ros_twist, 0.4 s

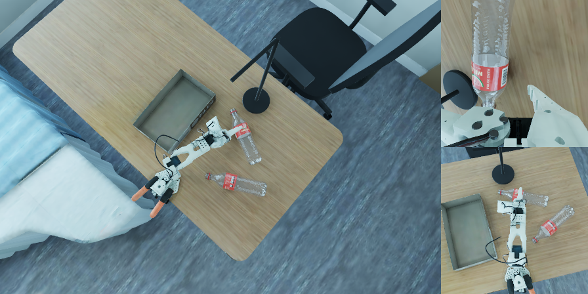R 266 -83 90, 41 -15 -90, -85 30 -44, 92. Camera 40 -228 1191, 16 13 -98, 64 -77 1

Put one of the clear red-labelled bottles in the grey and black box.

twist: {linear: {x: 0.035, y: -0.017, z: -0.006}, angular: {x: 0.06, y: 0.08, z: -0.10}}
gripper: {position: 0.092}
